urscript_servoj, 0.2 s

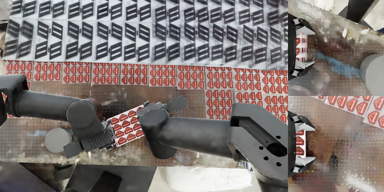R joints -86 -17 133 -112 158 -45 -30, 316 -77 1, 2 -1 -100, -72 -70 0, 80. L joints -35 31 -82 -107 -62 -60 -78, 175 60 1, -2 1 -100, 71 70 -1, 81. Camera 279 -51 756, 14 4 -99, 37 -93 1
servoj([-1.4938, -0.2999, 2.3288, -1.9506, 2.7493, -0.7844, -0.5240]) # right
rq_move(63) # right
servoj([-0.6181, 0.5401, -1.4229, -1.8740, -1.0794, -1.0386, -1.3539]) # left
rq_move(62) # left

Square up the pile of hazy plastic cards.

servoj([-1.4868, -0.2918, 2.3215, -1.9593, 2.7444, -0.7944, -0.5210]) # right
rq_move(64) # right
servoj([-0.6286, 0.5268, -1.4216, -1.8584, -1.0729, -1.0433, -1.3543]) # left
rq_move(63) # left
